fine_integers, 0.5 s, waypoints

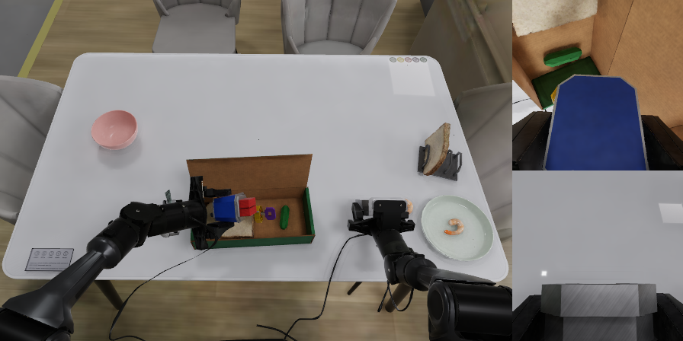R 357 -311 56, 84 0 -54, -1 -100 -1, 62. L 317 53 158, 39 -72 -57, 86 7 50, 53. Camera -3 -5 896, 49 -1 -87, -1 -100 1
35655,-31059,5635,-27586,173,-15020,6233,31655,5302,15804,16655,14237,-2378,5325

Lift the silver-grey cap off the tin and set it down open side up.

32692,-30888,3600,-27680,-27,-15039,6044,31656,5300,15807,16655,14235,-2378,4296
